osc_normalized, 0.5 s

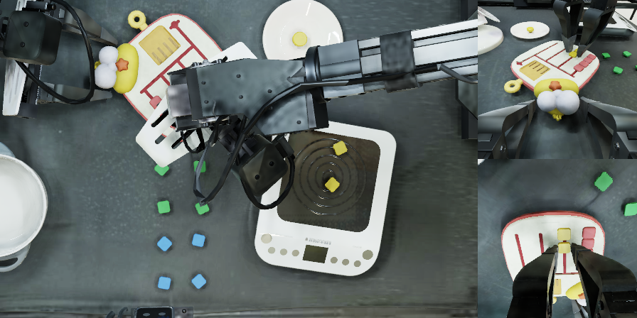R -53 -40 34, 1 3 -100, -68 74 2, 13. L -9 58 17, -14 -87 -47, -99 14 5, 54. Camera -114 -1 884, 0 -11 -99, 0 -99 11

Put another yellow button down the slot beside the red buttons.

[-0.031, -0.021, 0.005, 0.009, -0.012, 0.010, 1.00, 0.000, 0.000, 0.000, 0.000, 0.000, 0.000, 0.54]
